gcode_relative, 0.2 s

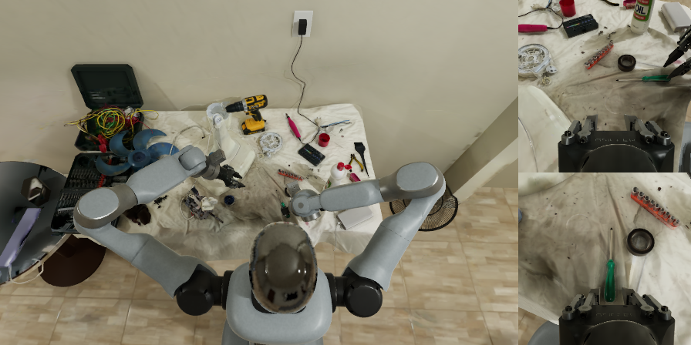R 382 -54 49, 33 14 -93, 39 -92 0, 34. L 474 137 131, 19 -54 -82, -94 -34 1, 42. Camera -160 33 1273, 51 3 -86, 2 -100 -2

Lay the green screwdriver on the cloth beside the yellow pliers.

T1 G91 G1 X2.0 Y1.3 Z-4.4 A-0.2 B-0.2 C-0.6 S33.9
T2 G91 G1 X0.0 Y0.0 Z0.0 A0.0 B0.0 C0.0 S41.8
